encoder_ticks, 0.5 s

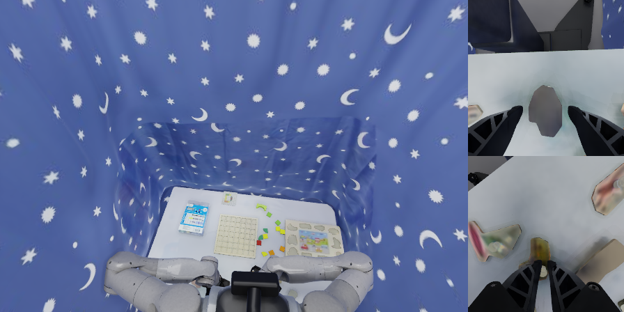R joints -31 -41 -14 -134 -34 38 76, 176 -104 21, 0 -1 -100, 61 79 -1, 10. L joints 31 -25 19 -140 48 -11 -67, 146 129 21, -4 -9 -100, 10 99 -9, 55. Camera -58 62 1242, 64 2 -77, 5 -100 2
1697,1582,1888,527,1662,2482,2908,10,2396,1761,2259,456,2599,1922,1281,55

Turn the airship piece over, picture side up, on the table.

1727,1583,1849,528,1687,2490,2869,26,2402,1760,2263,460,2611,1928,1286,36
